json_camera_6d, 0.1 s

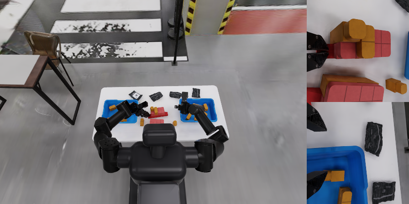R 250 46 1523, 6 1 100, 99 8 -6, 77. L -48 124 1561, 58 34 74, 14 85 -51, 4. Camera 1437, -2 -52 -86
{"right": {"position": [0.250, 0.046, 1.523], "rotation": [0.085, -0.996, 0.004, 0.995, 0.085, -0.058], "gripper": 0.077}, "left": {"position": [-0.048, 0.124, 1.561], "rotation": [0.802, -0.400, -0.444, 0.143, 0.850, -0.507], "gripper": 0.004}}

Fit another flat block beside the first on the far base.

{"right": {"position": [0.289, 0.039, 1.528], "rotation": [0.131, -0.991, 0.025, 0.988, 0.128, -0.087], "gripper": 0.078}, "left": {"position": [-0.052, 0.128, 1.563], "rotation": [0.807, -0.404, -0.430, 0.148, 0.845, -0.514], "gripper": 0.003}}
